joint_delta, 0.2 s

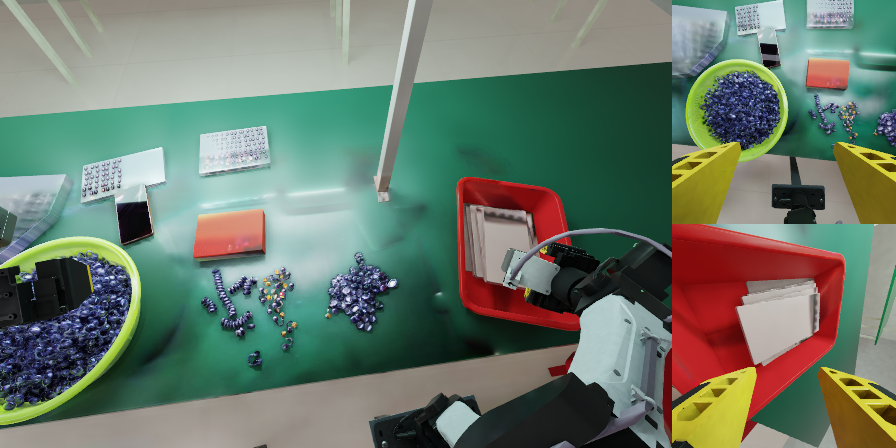R joints -64 79 54 -34 -25 -117, 214 -498 149, 60 -24 -77, 66 -40 64, 61. L joints 13 77 99 -83 6 11, 279 278 323, 49 2 -87, 2 -100 -1, 94. Camera 68 -68 705, 50 -11 -86, -21 -98 0

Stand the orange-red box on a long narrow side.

R495481517460514498501
